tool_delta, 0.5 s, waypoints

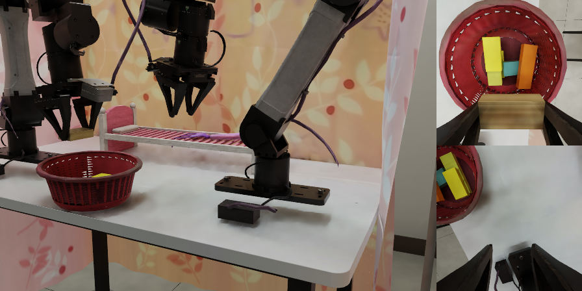R -69 95 797, -15 98 15, 70 0 71, 41. L -265 133 765, 14 98 -10, -44 -2 -90, 59. Camera 269, 0 20 98, 100 -1 0

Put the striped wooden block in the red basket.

R500500500500500500499 L496498540503504497459
